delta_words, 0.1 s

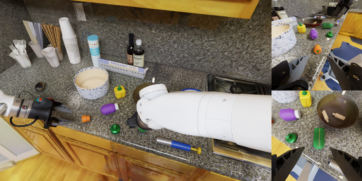R 31 587 368, -8 91 40, 98 0 20, 73. L -311 613 417, 79 59 17, 21 -1 -98, 54. Camera 668, 0 72 69, 100 0 0

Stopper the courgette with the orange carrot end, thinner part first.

R left 2 near 1 tipaway 0 open 1 L right 1 away 1 tipaway 0 close 1
